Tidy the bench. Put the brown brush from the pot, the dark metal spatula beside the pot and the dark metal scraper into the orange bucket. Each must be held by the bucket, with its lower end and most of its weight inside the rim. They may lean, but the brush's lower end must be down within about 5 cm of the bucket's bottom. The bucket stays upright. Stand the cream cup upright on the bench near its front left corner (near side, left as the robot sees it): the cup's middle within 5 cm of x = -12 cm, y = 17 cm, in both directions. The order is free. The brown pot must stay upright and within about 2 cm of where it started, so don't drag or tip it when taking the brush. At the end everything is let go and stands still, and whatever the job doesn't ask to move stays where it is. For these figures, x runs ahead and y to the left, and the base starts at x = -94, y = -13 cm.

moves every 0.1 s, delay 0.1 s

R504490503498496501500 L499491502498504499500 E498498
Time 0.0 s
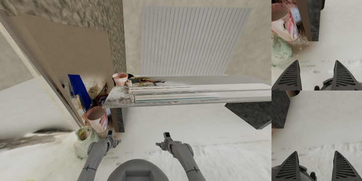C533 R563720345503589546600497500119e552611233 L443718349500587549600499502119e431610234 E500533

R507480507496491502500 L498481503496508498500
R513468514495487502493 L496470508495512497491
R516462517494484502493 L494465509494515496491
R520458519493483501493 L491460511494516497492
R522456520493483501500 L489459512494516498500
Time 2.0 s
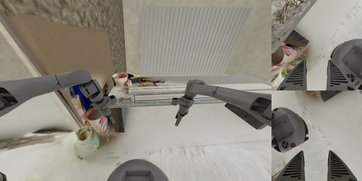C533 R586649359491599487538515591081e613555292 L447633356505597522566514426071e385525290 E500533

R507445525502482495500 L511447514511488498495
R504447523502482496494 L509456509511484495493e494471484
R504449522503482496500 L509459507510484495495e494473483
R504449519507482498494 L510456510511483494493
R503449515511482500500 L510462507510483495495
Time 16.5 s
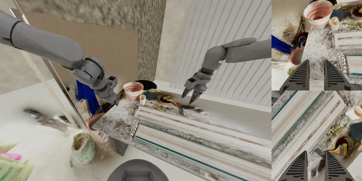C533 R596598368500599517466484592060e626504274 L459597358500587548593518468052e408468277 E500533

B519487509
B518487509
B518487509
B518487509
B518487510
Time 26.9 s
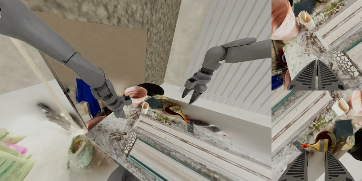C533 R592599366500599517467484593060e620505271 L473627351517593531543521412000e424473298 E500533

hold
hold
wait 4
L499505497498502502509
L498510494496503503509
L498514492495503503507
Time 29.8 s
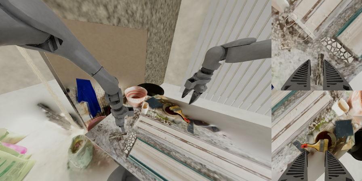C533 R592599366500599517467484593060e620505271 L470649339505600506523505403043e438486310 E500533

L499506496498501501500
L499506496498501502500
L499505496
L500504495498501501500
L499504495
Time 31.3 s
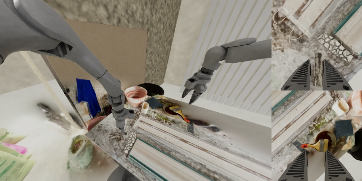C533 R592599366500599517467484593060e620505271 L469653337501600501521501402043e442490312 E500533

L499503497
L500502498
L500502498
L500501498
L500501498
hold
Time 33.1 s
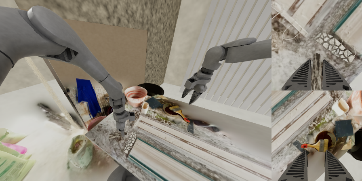C533 R592599366500599517467484593060e620505271 L469657335500600500519500402039e443493314 E500533

L500502501
L500502501
L500502502
L500501502
L500501501
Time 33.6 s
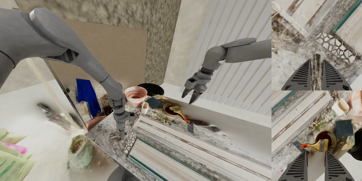C533 R592599366500599517467484593060e620505271 L469658336500600500519500402039e444494314 E500533

L499502501
L499502501
hold
L500501501
L500501501
L500502501
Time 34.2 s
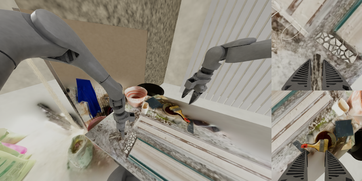C533 R592599366500599517467484593060e620505271 L469659336500600500519500402039e444495315 E500533

hold
hold
L500500500
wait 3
L500500500500500500479
L500500500500500500479
L500500500500500500492
L500500500500500500495
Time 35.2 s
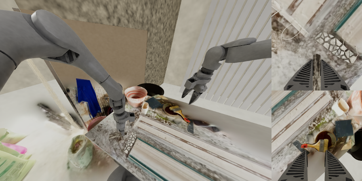C533 R592599366500599517467484593060e620505271 L469659336500600500519500402024e443494314 E500533

L500500500500500500495
L500500500500500500495
L500500500500500500505
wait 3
L501487502500500500507
L501474503
L505466512503496495500
L507465520505491489500
L510463528506488486500
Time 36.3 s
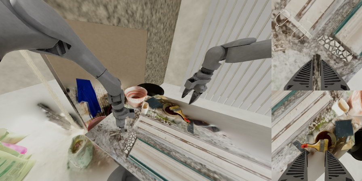C533 R592599366500599517467484593060e620505271 L470648340507600503524501403024e437487310 E500533

L512460532507488485500
L513459533508488485500
L513458533508488485500
L513458532507488485500
L513458532507488485500
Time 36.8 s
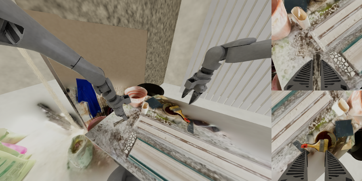C533 R592599366500599517467484593060e620505271 L475631354527595517542504409024e420480302 E500533

L513459533507488485500
L512459532507488485500e463505480
L512459532507488485500e464508481
L512459531507488485500
L512459531507488484500
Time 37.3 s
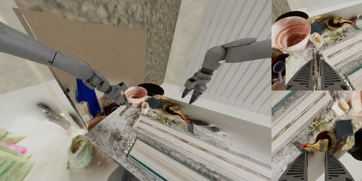C533 R592599366500599517467484593060e620505271 L481612370545582536560502420024e403481293 E500533

L512458531507488484500
L512459531507488485500
L512459531507489485500
L508476517504494491500
L503493504501498497500
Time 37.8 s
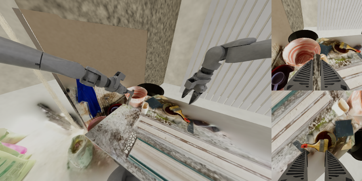C533 R592599366500599517467484593060e620505271 L487592386554564554574494433024e394485288 E500533

L501500499
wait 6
L501499504e501501502
L501499517501500501500e505504509
L502502533503500502500e511508519
L505506545504500502500e516514527
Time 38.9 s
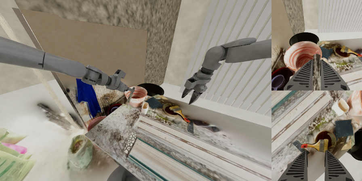C533 R592599366500599517467484593060e620505271 L488589394554561557575496434024e396488292 E500533

L512507553504500502500e520521533
L518509556503499500500e522528536
L521514554501499498500e524534536
L522518550500498496500e524539534
L521521544498496495500e522542529
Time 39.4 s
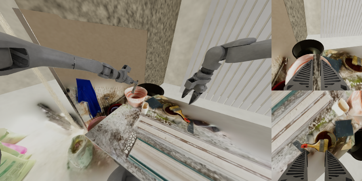C533 R592599366500599517467484593060e620505271 L499586424555554563576498435024e406500307 E500533

L518526536497496494500e520542524
L512529527496496494500e517538518
L507527519496496495500e513531512
L503520510497498497500e508520507
L501513502e504509503
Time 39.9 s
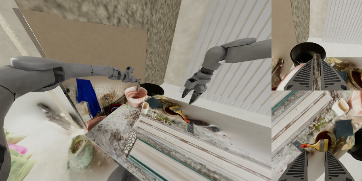C533 R592599366500599517467484593060e620505271 L504593438556551565580487441024e413515315 E500533

L501505499
L501501499
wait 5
L501508502e504505502
L502530508499499500500e513518507
L504556512e524534511
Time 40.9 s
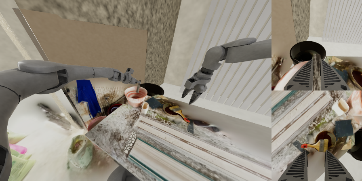C533 R592599366500599517467484593060e620505271 L504599440556551565580487442024e417521317 E500533

L507575509e532545512
L508580502e535549508
L510570496e531544504
L508547494500501500500e521530501
L505521496e510514500
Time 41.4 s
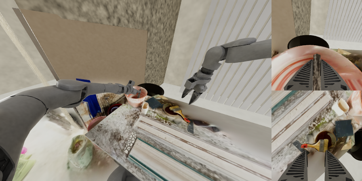C533 R592599366500599517467484593060e620505271 L507632442556552565580486442024e429538321 E500533

L502505499
hold
hold
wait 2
L500499500500500500516
L500499500500500500516
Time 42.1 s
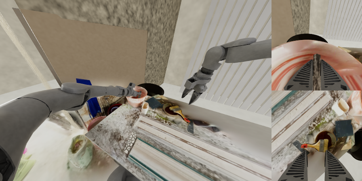C533 R592599366500599517467484593060e620505271 L508633441556552565580486441030e431541321 E500533

L500499500500500500510
hold
hold
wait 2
L493490493
L486480485
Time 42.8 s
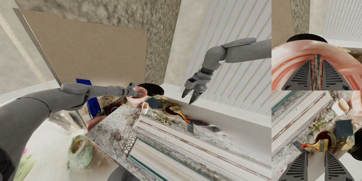C533 R592599366500599517467484593060e620505271 L508632441556552564580486441038e429539320 E500533

L486474479499499501500
L491472474497498503500
L506469466493497506500
L516468461490495509500
L524464458490496510500
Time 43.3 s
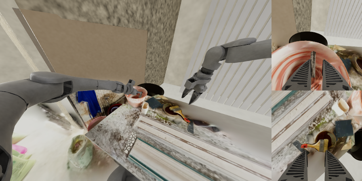C533 R592599366500599517467484593060e620505271 L506621427550560563583487446038e416526317 E500533

L526465457490497510500
L527466456489497510500
L528466456489497510500
L528466457490497510500
L527467458490496510500
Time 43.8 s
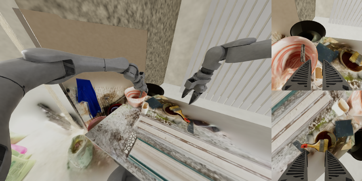C533 R592599366500599517467484593060e620505271 L519603402530581550590493457038e424507317 E500533

L517479475495498506500
L508491493e512488497
Le504494498
L503498499
L503500498
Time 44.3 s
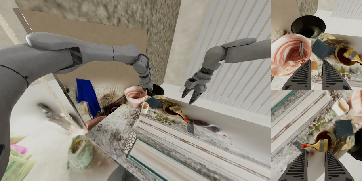C533 R592599366500599517467484593060e620505271 L522598397525584547591497459038e432500316 E500533

L502501498
L502501499
hold
hold
hold
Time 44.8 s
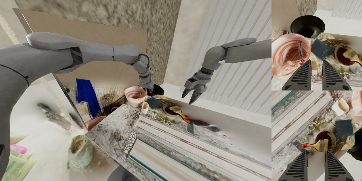C533 R592599366500599517467484593060e620505271 L523598396525585547591496459038e434501317 E500533

hold
L500540497496499502500e513517507
L500613486491496507500e537550517
L501631476490497509500e544562516
L506574478494500505500e525537507
L505519492
hold
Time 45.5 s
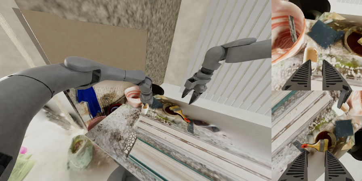C533 R592599366500599517467484593060e620505271 L523635390516591538593500462038e445517321 E500533

L499500502
L499500502
hold
hold
hold
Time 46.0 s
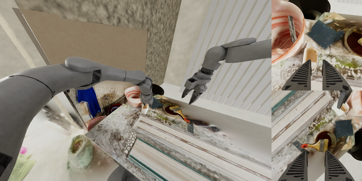C533 R592599366500599517467484593060e620505271 L523635391516591539593500462038e446518321 E500533

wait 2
L500511502e502506500
L501531506500502500500e509518501
L502537504e511521501
L501523499e506512500
L501507498
hold
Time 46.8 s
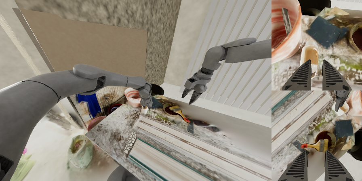C533 R592599366500599517467484593060e620505271 L523646393516591539592500461038e449523322 E500533

hold
hold
L500501499500501500461
L500500499500501500461
L500500499500500500482
hold
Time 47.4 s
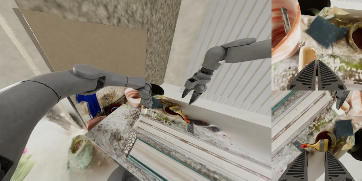C533 R592599366500599517467484593060e620505271 L523646393517591539592500460002e449523322 E500533

hold
hold
L502490498
L503481495
L505474495
L505474496
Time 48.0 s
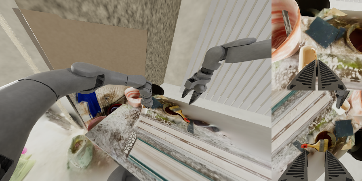C533 R592599366500599517467484593060e620505271 L524641391516591539592500460002e447520321 E500533

L502476490
L499477484500498500498e492476497
L495474473500495499498e487469495
L493467468502493499498
L490465461502492500498
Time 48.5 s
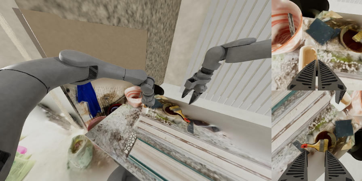C533 R592599366500599517467484593060e620505271 L523631380515591539594500465002e443511320 E500533

L490466457501492500498e486464489
L494479474500496499498e496472491
L499487497
L500496503
hold
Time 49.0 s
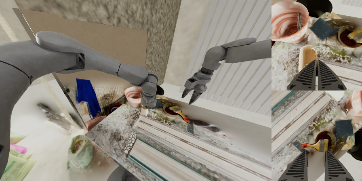C533 R592599366500599517467484593060e620505271 L520621368512591540596500472002e437500317 E500533

hold
L493501503501498501498e499498499
L473507508502495502498e492496498
L446513513502491503498e482493495
L423516516503487503498e472490492
L406515513504484503498e465488489
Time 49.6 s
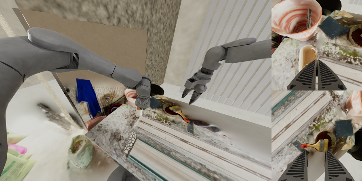C533 R592599366500599517467484593060e620505271 L499628371502590543599505484002e431498315 E500533

L398514503503482502498e459488485
L398512492503480500498e456489481
L406511480502479498498e456491478
L420509470501480496498e457494476
L438506466501482495498e461496476
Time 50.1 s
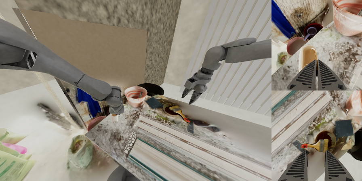C533 R592599366500599517467484593060e620505271 L447638363486590541598507519002e412495307 E500533

L457504466501484494498e467499478
L474502473501488494498e475500482
L487500484501493496498e485500488
L497497497502498498498e494500495
L501497502
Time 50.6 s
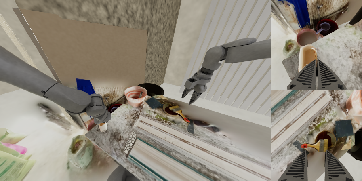C533 R592599366500599517467484593060e620505271 L433640350485591539593500537002e400494300 E500533

L502498502
L502499502
L501499502
L501499501
hold
L500506500e503504505
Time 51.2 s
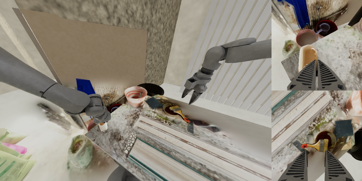C533 R592599366500599517467484593060e620505271 L433640351485591540593499537002e400495300 E500533

L500517501e507512512
L499521499e507515513
L500513498e504509508
L500505498
hold
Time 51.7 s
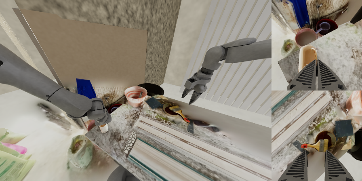C533 R592599366500599517467484593060e620505271 L433645351485591540593499537002e401498303 E500533

hold
hold
L500500500499500501530
L500500500500500501530
L498501498499500500521
L499501498
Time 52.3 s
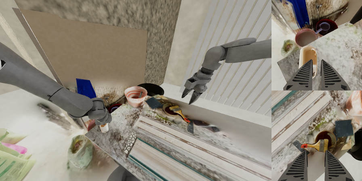C533 R592599366500599517467484593060e620505271 L433645351485591540593500536029e402498304 E500533

hold
hold
hold
L501486497
L502473495
L503464494
